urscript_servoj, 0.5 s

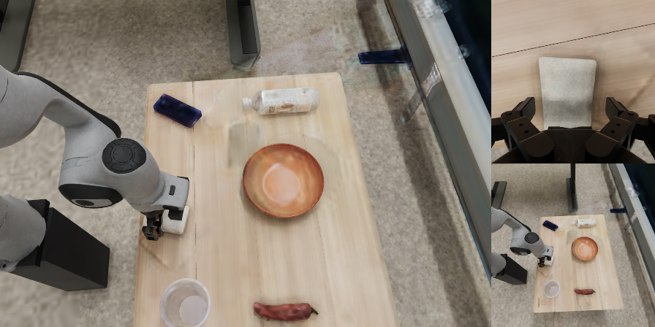R joints 2 7 -1 -161 3 168 -34, 369 8 39, 0 1 -100, -20 -98 -1, 85. Camera 558 -309 931, 3 45 -89, 100 -8 -1
servoj([0.0409, 0.1297, -0.0135, -2.8065, 0.0457, 2.9378, -0.5976])
rq_move(0)

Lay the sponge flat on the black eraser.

servoj([0.0613, 0.1492, -0.0242, -2.8011, 0.0136, 2.9504, -0.5440])
